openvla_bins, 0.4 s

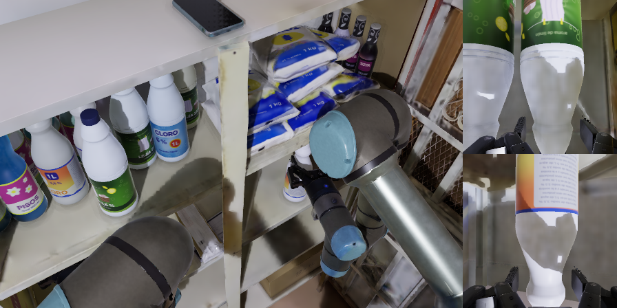R 207 9 1160, -22 -67 70, -97 17 -15, 65. L -400 207 955, -53 -50 69, -84 40 -36, 66. Camera 712, 0 -67 -74

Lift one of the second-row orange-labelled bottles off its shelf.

127 138 113 128 128 128 192 138 137 117 128 128 128 193
